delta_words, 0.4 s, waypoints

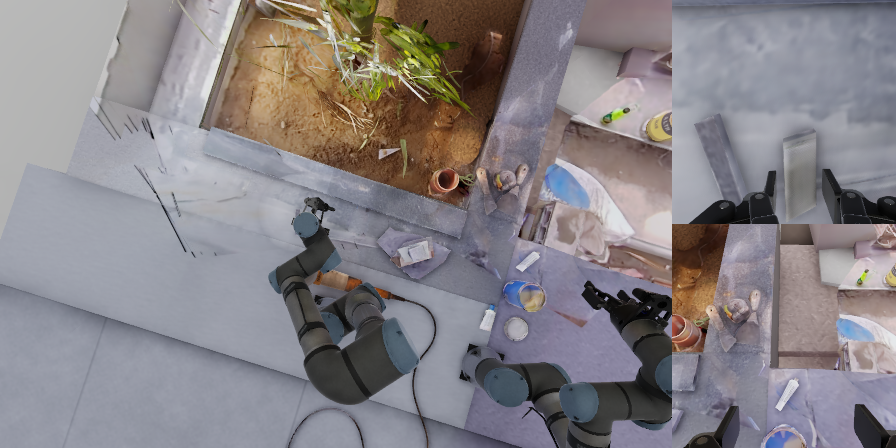R 710 997 -120, 14 87 48, 96 0 -28, 87. L -95 1393 56, -1 100 0, 95 1 -32, 40. Camera 1422, 0 100 5, 100 0 0

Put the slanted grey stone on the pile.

R open 1 L down 14 tipaway 0 open 1
